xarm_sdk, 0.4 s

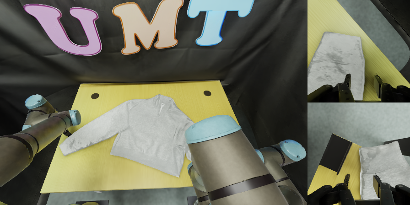R 187 -545 63, 0 0 -100, -42 91 0, 44. L 441 498 62, 0 -1 -100, 68 74 -1, 44. Camera 15 -21 901, 61 -3 -79, -4 -100 1
right.set_servo_cartesian([187.5, -545.1, 62.9, 180.0, 0.0, -155.3])
right.set_gripper_position(430)
left.set_servo_cartesian([441.3, 498.3, 62.5, -179.7, 0.1, 137.5])
left.set_gripper_position(430)

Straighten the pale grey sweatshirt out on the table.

right.set_servo_cartesian([187.6, -545.2, 57.5, 179.9, 0.0, -155.2])
right.set_gripper_position(428)
left.set_servo_cartesian([442.3, 498.6, 57.8, -179.7, 0.1, 137.5])
left.set_gripper_position(429)
